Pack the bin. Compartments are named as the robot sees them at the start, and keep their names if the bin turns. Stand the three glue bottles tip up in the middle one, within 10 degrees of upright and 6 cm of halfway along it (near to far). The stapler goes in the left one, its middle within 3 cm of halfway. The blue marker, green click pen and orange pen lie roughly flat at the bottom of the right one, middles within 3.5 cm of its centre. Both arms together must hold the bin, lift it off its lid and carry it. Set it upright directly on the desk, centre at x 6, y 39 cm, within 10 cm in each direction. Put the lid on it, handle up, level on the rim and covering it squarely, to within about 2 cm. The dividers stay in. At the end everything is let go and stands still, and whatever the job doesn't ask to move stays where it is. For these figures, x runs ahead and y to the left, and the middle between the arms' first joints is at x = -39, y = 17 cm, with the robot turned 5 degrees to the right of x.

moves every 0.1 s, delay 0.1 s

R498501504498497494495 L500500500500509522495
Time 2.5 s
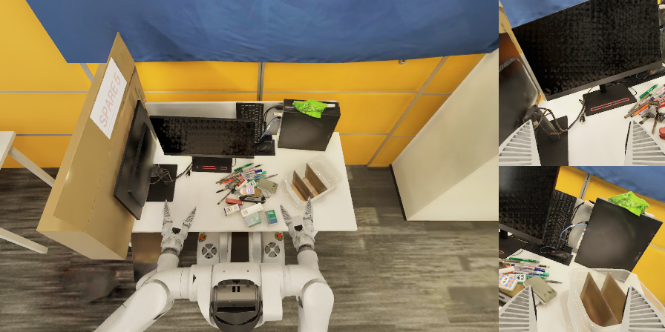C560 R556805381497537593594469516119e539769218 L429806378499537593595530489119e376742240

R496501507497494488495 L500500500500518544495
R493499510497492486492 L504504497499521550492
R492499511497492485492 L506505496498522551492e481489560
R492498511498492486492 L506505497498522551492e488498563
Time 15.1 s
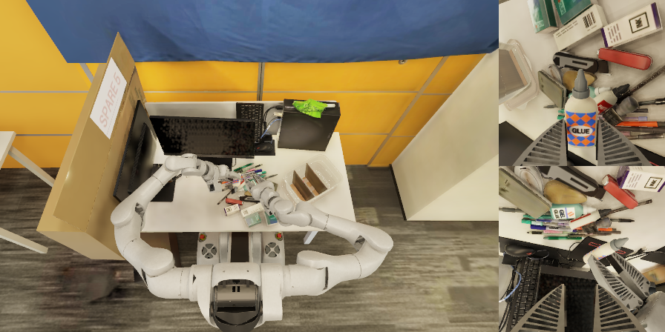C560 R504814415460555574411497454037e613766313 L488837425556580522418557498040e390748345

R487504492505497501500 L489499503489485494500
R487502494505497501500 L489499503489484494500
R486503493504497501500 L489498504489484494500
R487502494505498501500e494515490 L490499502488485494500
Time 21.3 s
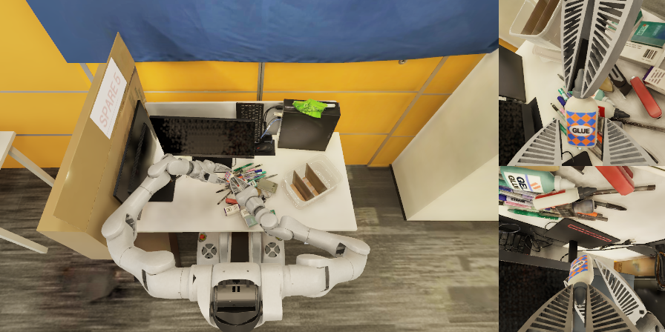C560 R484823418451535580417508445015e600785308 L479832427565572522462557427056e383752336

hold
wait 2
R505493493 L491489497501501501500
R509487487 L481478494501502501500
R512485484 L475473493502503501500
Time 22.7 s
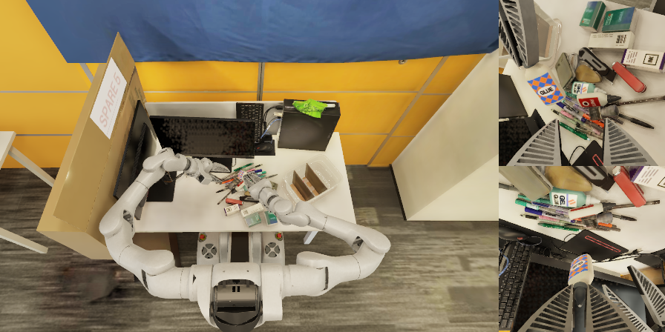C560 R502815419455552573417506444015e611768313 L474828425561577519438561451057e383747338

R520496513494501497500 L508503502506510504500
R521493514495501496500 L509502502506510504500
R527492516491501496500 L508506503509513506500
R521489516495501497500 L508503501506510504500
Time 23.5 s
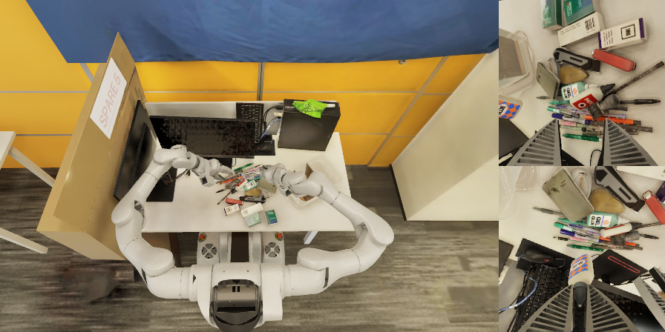C560 R521812429463570561416503445015e610760325 L479833427555582516419557485057e391747347

R526499506491501496500 L507507503508514506500
R519494507494501498500 L508503501506510504500
R520494506494500498500 L508503501505511504500
R528496505492500497500 L508508502507515506500
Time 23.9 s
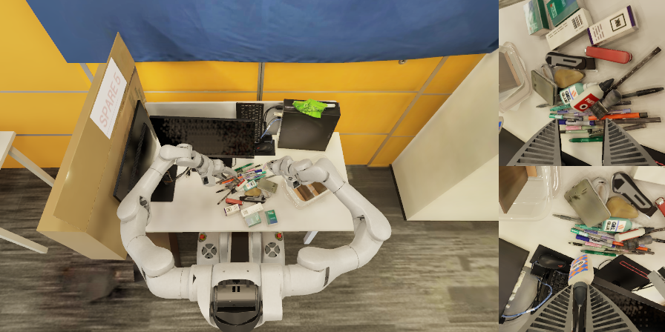C560 R531810433467577554416502446015e608758331 L481836428552584515415553503057e396746351

R521494506495501498500 L509502501505511503500
R522494505496501497500 L509502500505511503500
R530497503493501496500e502478510 L507507502507514505500
R523495504496501498500e504477506 L507503500504510503500e511484510
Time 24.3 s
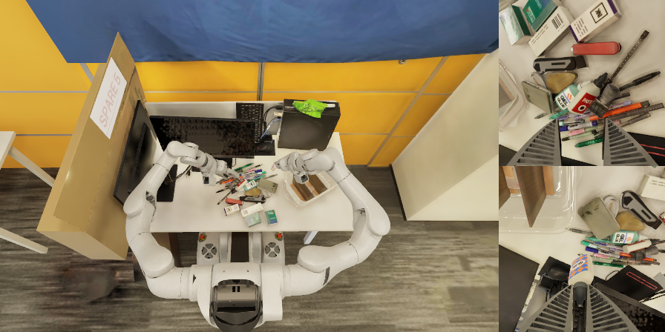C560 R540811433471584546416500446015e606754335 L484839429549586513414546522057e401744355

R526484509499501498500 L508503500504511503500e512481511
R533492504495501497500 L506500510508514505500
R524496501496501497500 L506499505505510504500
R522496500496501498500e502483503 L508501502504511503500
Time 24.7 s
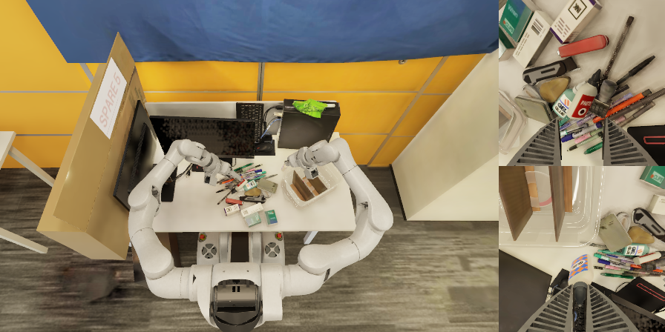C560 R552809434475588541415501447015e607747338 L487842429547588511417539539057e407739359

R530498498494501497500e506473501 L506507503506515505500
R525487506498502498500 L508502501504510503500e513482507
R522483508500501499500 L508500504504509502500e513481507
R525494500497501498500 L507497510506511503500
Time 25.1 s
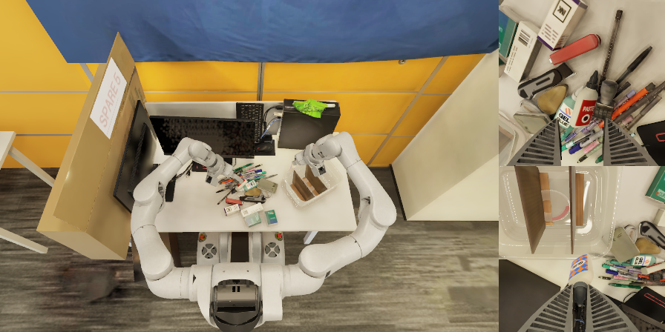C560 R561809434478591535415500448015e608740339 L489846428543590508423533554057e412735362

R525494500497502497500 L507499507506511503500
R513490505 L505499504504506502500
R510491505499500499500 L503499503503505502500
R511497500e500486501 L503501502502506502500e511490503
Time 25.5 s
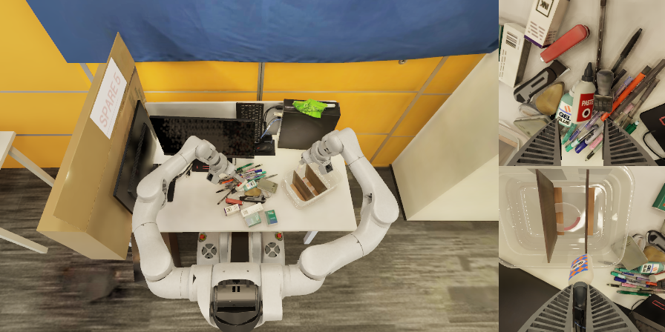C560 R569808433482593531414500449015e608735339 L491846430541591508429526565057e417732363

R510493503499500500500 L504501503502506501500e511489503
R508491506 L503497507503505501500
R506495504500501499500 L501498505503504501500
R505498502e500488500 L501499503502503501500
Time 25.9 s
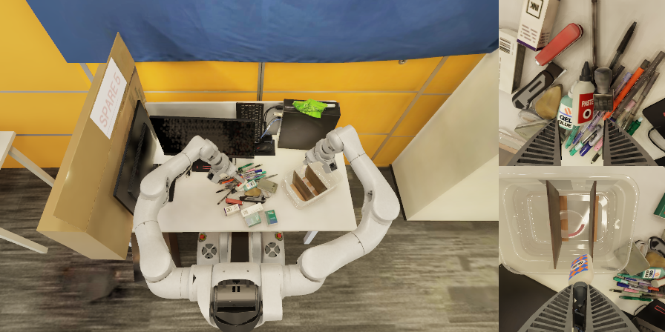C560 R573807433483594528414500449015e608731339 L492847430540591507434524571057e420729364

R505499501e501486499 L501500502501503501500
R502489508502500501500 L501500503501502501500
R502493504 L500499503502502501500
R504498502500500499500 L499500502502503502500
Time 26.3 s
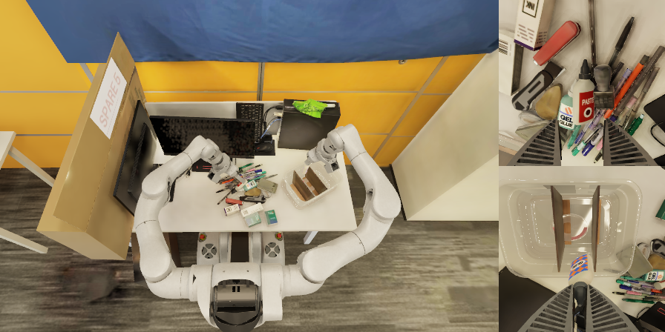C560 R576807432484595527414500449015e609728339 L493847431540591507436523573057e422729365

R502498502e499489501 L499500502
Re500490500 L500499502
R497490508 L499499502
R497496504 L498499502
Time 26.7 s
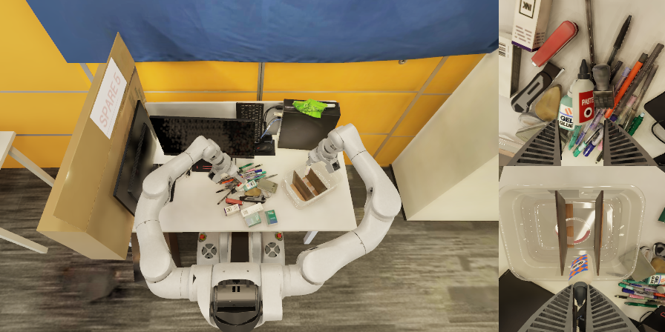C560 R577808432485595526414501449015e609725339 L493848431539592507437521575057e422728365

R497498503 L498499502
R498500501 L499499502
L499500501
hold
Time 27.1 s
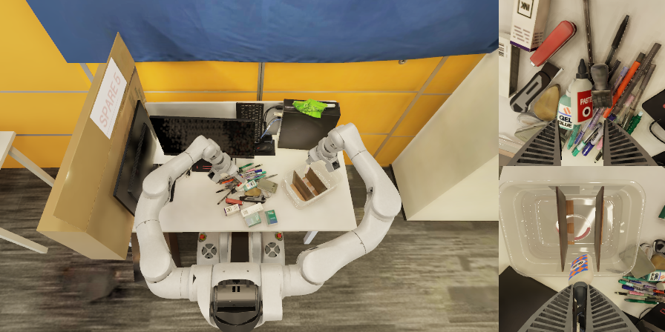C560 R577807433485595527414501449015e609725339 L493847431539592507437520575057e422728365

hold
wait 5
R501515501 L502504501500500500495
R501530501499500498500 L504508501500500500495
R501540498498500498500 L506511499
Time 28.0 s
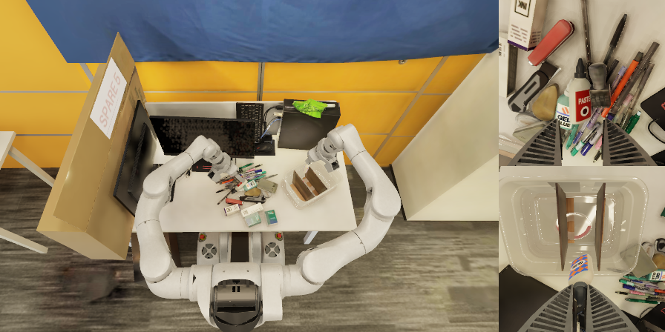C560 R577810434485595528414501449015e608726339 L493848432539592508437520575054e423728365

R499528498 L505509498
R500529497 L505510499
R500535499e500507499 L505511499
R500541497e499508500 L506513499
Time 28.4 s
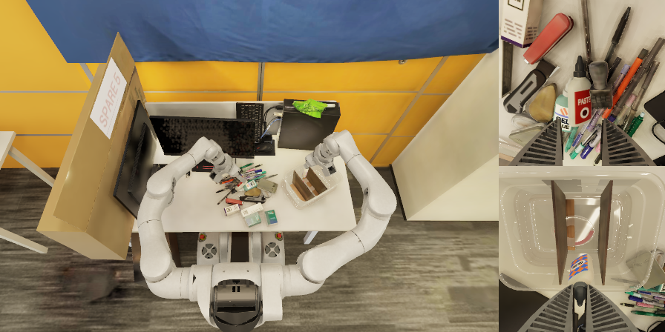C560 R577823434487595526414502449015e608730340 L495851433538592508437520575052e426730366

R499520503 L505509498
R499520500 L505509498
R500525497 L505509499
R500526496 L505509499
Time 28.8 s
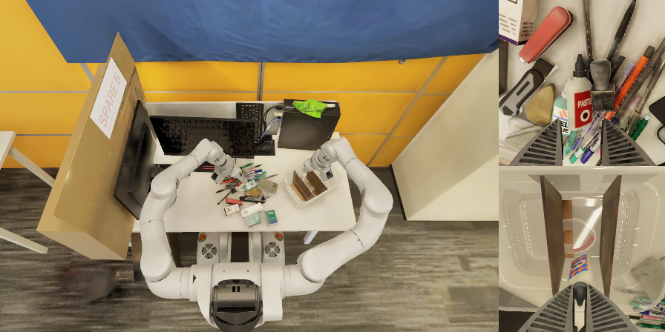C560 R577833434486595527414502449014e608733339 L496855433539592508437520575052e428732366

R500521497 L504508498
R500518498 L503507498
R501515498 L503506498
R501511498 L503506498
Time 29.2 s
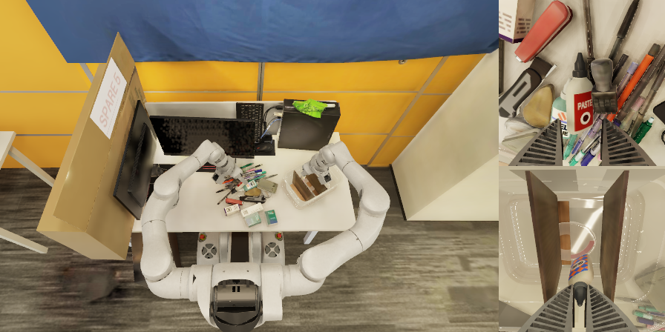C560 R576840434486595527414501449014e607736339 L497857433539592508437520575052e431734366

R502509498 L504507498
R502508498 L504508499
R502507498 L504507499
R502507499 L503506498
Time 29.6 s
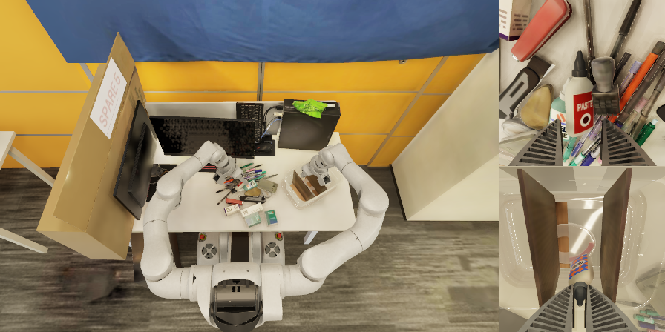C560 R576842434486595527414501449014e607737340 L498859434539592508437520575052e433735366

R502507499 L503507498
R502506499 L503507498
R502504499 L503504498
R503503498 L502502498
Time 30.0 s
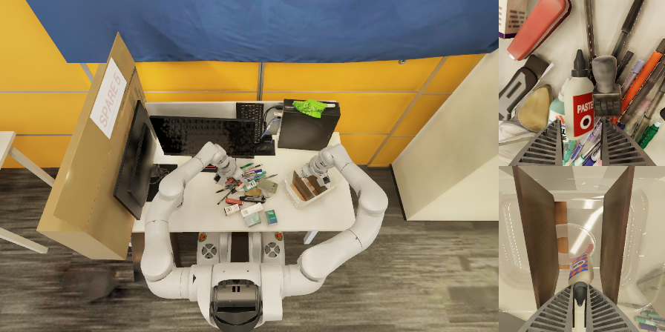C560 R576844434486595527414501449014e607738340 L499861434539592508437520575052e434736366

R503503498 L501502498
R502503499 L500502498
R501502499 L500502498
L500501499
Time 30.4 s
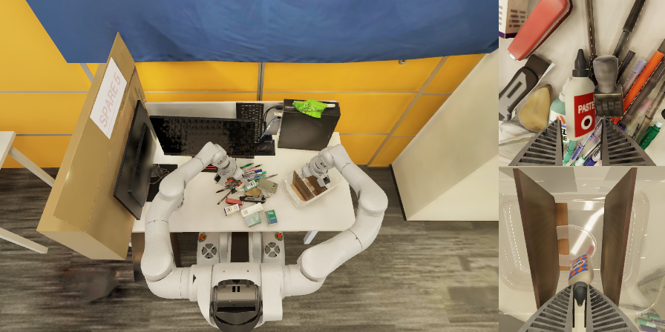C560 R577844434486595526414501449014e607738340 L499861433539592508437520575052e435736366

L500501499
hold
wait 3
R500500500500499499514 L500500500500500499495
R500500500500499499514 L500500500500500499495
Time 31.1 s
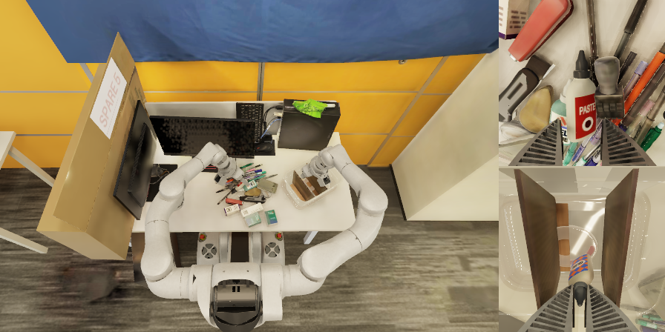C560 R577845434487596526414502449017e607738340 L499861433539592507437520575051e435736366

R499500500500500500509 L500500500500500500492
L501500500500500500492
L501500500500500500492
L500500500500500500492
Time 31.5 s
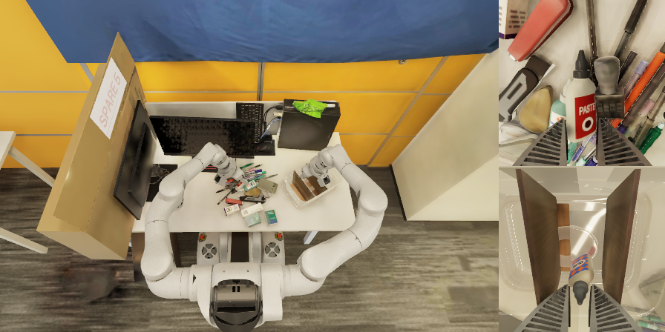C560 R577845434487596526414502449026e607738340 L499861433539592507437521575039e434736366

L500500500500500500492
L500500500500500500492
L500500500500500500495
L500500500500500500506
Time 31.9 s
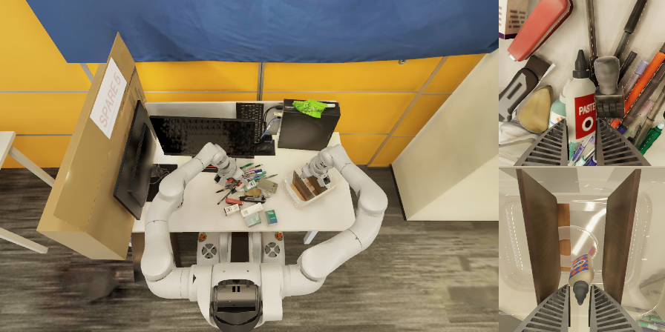C560 R577845434487596526414502449026e607738340 L499861433539592507437521575036e434736366

R499482500 L501477497499498499500
R499465500 L502454495498496498500
R498456503 L496460499496491497500
R496457504 L490478501494486496500
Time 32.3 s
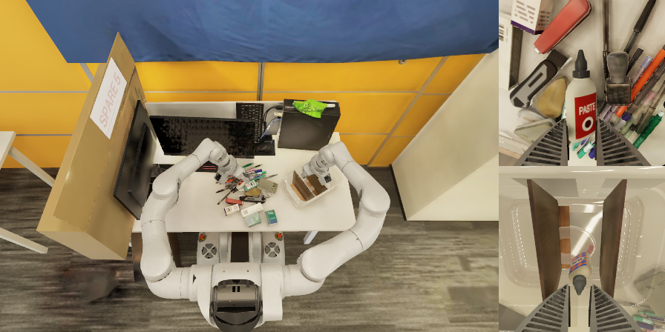C560 R577837433487596526414502449026e608735339 L501851431541591507435524572036e429732366

R497469504 L491491499495489496500
R486474504504500502500 L490498497495490496500
R475474503505499503500 L491498498493487495500
R482480503504499502500 L492500498494490496500
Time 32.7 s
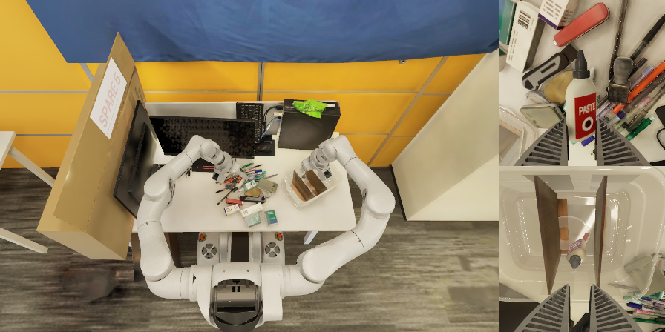C560 R572826433485595528414502449026e609731339 L498846432546589508425534557036e422732365

R479485504505499502500 L492500499494490496500
R470486504506499503500 L492497499493487495500e490501497
R475488504505499503500 L491499499494490497500e492498498
R475490503505500503500 L490495505495490497500
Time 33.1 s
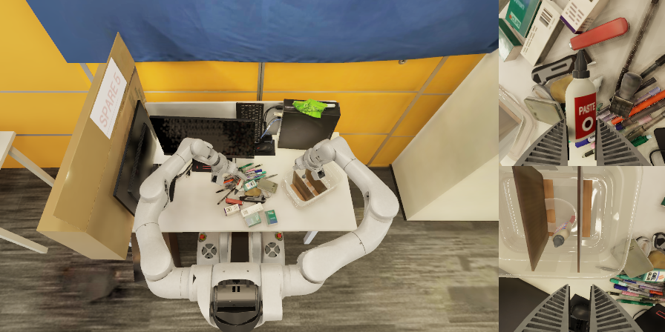C560 R563820434482592534415503448026e610731337 L495846430550586507420543542036e417734363

R469489504507500504500 L493493503493487494500
R474491503505499503500 L492499500494490496500
R475491502505499503500 L491500499493490496500
R468489503507499504500 L493496499491487494500
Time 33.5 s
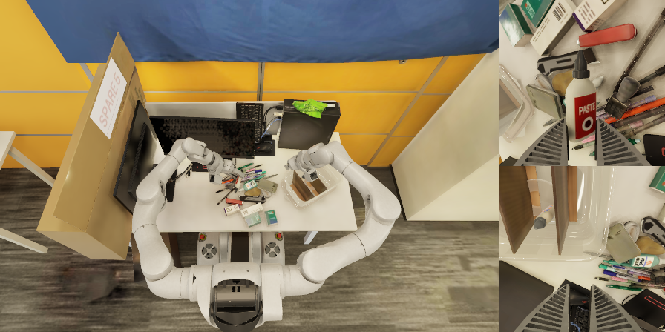C560 R552817434478589540415503447026e611731335 L493843431555583508418551525036e414736362

R474492501506499504500 L491499499493490496500
R474493499506499504500 L491500499493491497500e493499498
R468491498507499504500 L492496499492488495500e492499497
R473493498506499504500 L491494505495490496500
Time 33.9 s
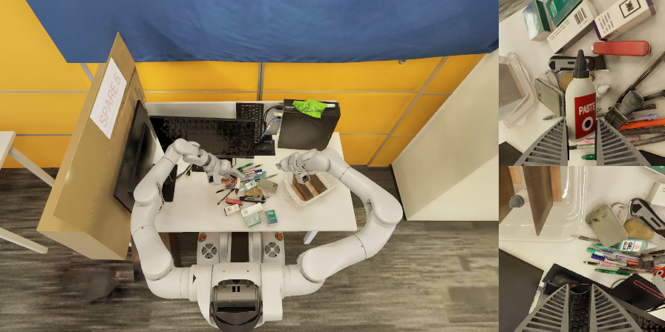C560 R541814434473584548416503446026e613733333 L491843430559580507420559506036e412737361

R473495496507499504500 L490494505494490496500
R469495494509500505500 L492494503491488495500
R475497494507499504500 L492499502493491497500
R477500492507499504500 L492498502493491496500
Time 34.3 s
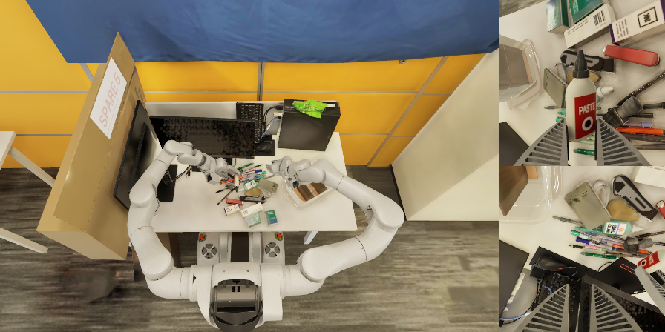C560 R528811432467576556416503446026e614736329 L488841430563577508424564489036e409738360

R472501489509499504500 L493496501491488494500
R477503489506499504500 L492499501493491496500
R477504487507499504500 L491499500492491497500
R473503486510500505500 L492495500490489495500
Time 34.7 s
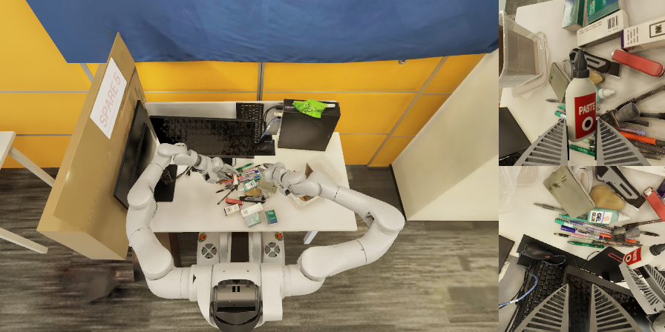C560 R518811428463568563417505445026e616739325 L486839431567574508431566472036e407740359

R476505485506499505500 L491499501492491496500
R477506484507499504500 L491500501492491496500
R474505483510499505500 L492497500490490495500
R476507482506499505500 L492500500492492497500
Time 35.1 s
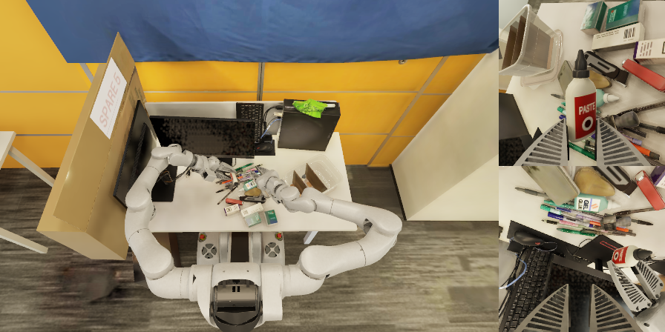C560 R509812423458557571417507445026e616745322 L484837430571570508441566454036e405742357

R477506483506499504500 L492500500492492497500
R475504484508499504500 L493497500491491496500
R476507482507499505500e495522496 L492499500491492496500
R485505488504499503500e497515496 L495500500495495498500
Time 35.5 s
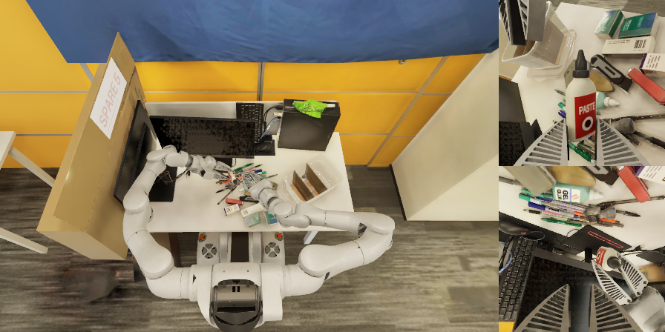C560 R500813417455546576417508445026e615751320 L481836431574566508451563440036e403743356

R488505490502499502500 L497501499496496498500
R487499494504499502500 L497498500495496497500
R488501493504499503500 L495500500495496498500
R491503494503500502500 L498499500497497498500
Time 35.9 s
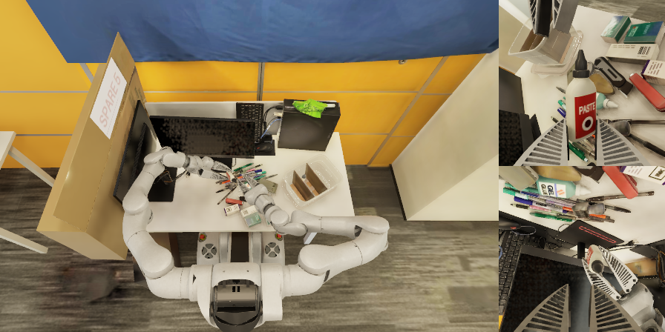C560 R495814413452540578417508445026e614756320 L480836430576565508456560433036e402745355

R493503495502500501500 L498499500497498499500
R493502495502499501500 L498498500497498499500
R495502497502500501500 L500498501498498499500
R496502498502500501500 L500498501498498499500
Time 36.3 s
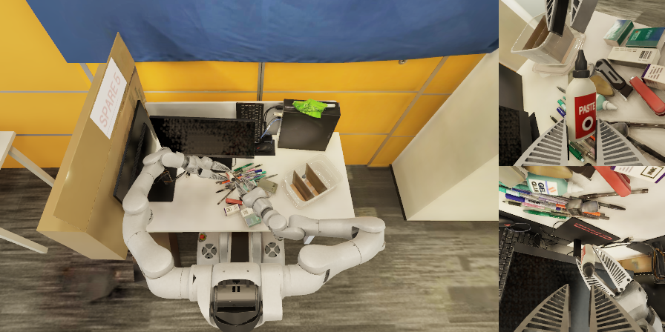C560 R492815411451537579417508445026e613759320 L479836430577564508459558430036e402745355

R495501497 L499498501498498499500
R495501497502500501500 L499498501498498498500
R496500497 L499498500
R498502498
